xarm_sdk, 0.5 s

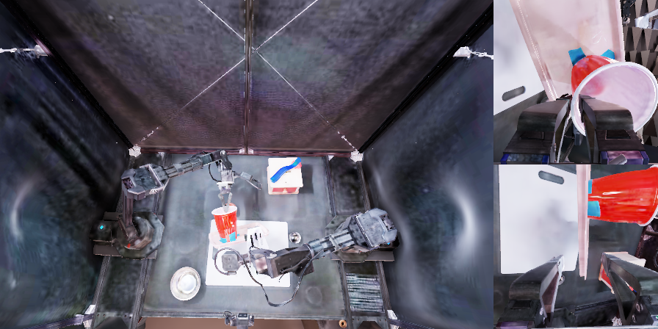R -65 -22 298, 33 25 -91, 91 18 38, 47. L 72 74 217, -94 -15 -32, -32 0 95, 6. Camera -164 3 1142, 42 -1 -91, 1 -100 1
right.set_servo_cartesian([-64.9, -22.4, 297.8, 157.6, -9.9, 105.2])
right.set_gripper_position(622)
left.set_servo_cartesian([71.7, 74.4, 217.0, 108.5, -3.0, -81.7])
left.set_gripper_position(85)

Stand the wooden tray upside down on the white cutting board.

right.set_servo_cartesian([-62.0, -22.4, 294.7, 157.5, -9.3, 104.7])
right.set_gripper_position(616)
left.set_servo_cartesian([68.7, 71.4, 222.2, 107.9, -3.7, -82.2])
left.set_gripper_position(0)
